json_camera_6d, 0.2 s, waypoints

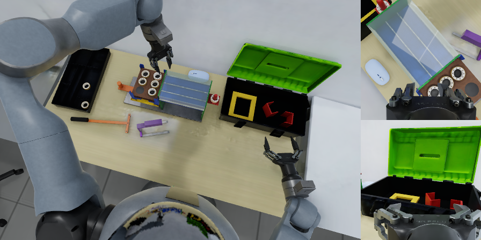R 403 68 852, -2 -84 55, 100 -2 1, 103. L -66 -206 849, 10 44 89, -83 54 -17, 47. Camera 948, 0 -31 -95
{"right": {"position": [0.403, 0.068, 0.852], "rotation": [-0.005, -0.546, -0.838, 1.000, -0.021, 0.008], "gripper": 0.103}, "left": {"position": [-0.066, -0.206, 0.849], "rotation": [0.555, 0.720, -0.416, -0.825, 0.540, -0.167], "gripper": 0.047}}

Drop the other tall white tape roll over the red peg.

{"right": {"position": [0.403, 0.068, 0.852], "rotation": [-0.005, -0.546, -0.838, 1.000, -0.021, 0.008], "gripper": 0.103}, "left": {"position": [-0.092, -0.216, 0.857], "rotation": [0.521, 0.741, -0.423, -0.848, 0.507, -0.157], "gripper": 0.047}}
